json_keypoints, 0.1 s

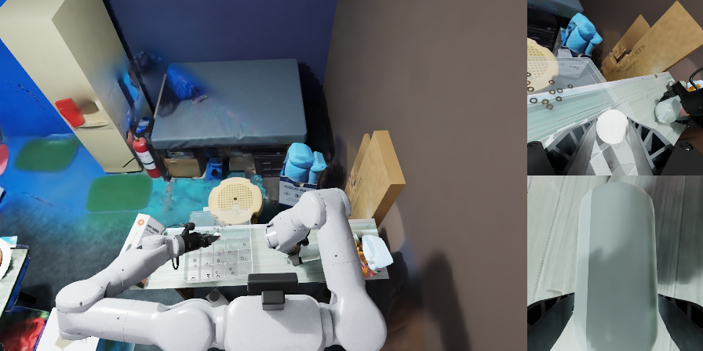R 338 -116 35, 5 -34 -94, -99 -16 0, 70. L 377 213 135, 43 -72 -54, -43 -69 58, 30. Camera -133 9 1284, 57 1 -82, -2 -100 -2
{"right": {"points": [331.9, -75.2, 148.0, 382.9, -108.2, 35.1, 294.0, -122.9, 35.2]}, "left": {"points": [325.2, 299.8, 200.7, 366.2, 196.3, 149.6, 387.6, 230.7, 121.1]}}

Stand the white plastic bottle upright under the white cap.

{"right": {"points": [331.8, -75.4, 152.3, 362.8, -111.5, 39.4, 314.1, -119.6, 39.5]}, "left": {"points": [325.3, 300.0, 200.5, 372.6, 206.6, 141.1, 381.2, 220.4, 129.5]}}
